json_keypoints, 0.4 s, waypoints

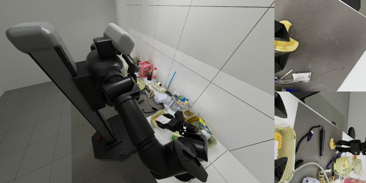R 272 -290 143, -14 84 -53, 99 17 0, 81. L 253 167 23, -1 0 -100, 86 51 -1, 20. Camera -59 -503 810, 34 61 -71, 87 -49 0
{"right": {"points": [289.1, -390.0, 207.2, 222.4, -298.3, 143.4, 321.9, -281.3, 143.5]}, "left": {"points": [254.1, 167.6, 143.1, 270.4, 177.4, 22.9, 235.8, 156.7, 23.3]}}

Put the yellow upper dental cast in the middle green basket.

{"right": {"points": [289.9, -389.8, 207.8, 222.8, -298.0, 144.1, 322.7, -280.9, 144.2]}, "left": {"points": [254.7, 166.8, 170.7, 262.8, 171.6, 50.6, 245.6, 161.3, 50.7]}}
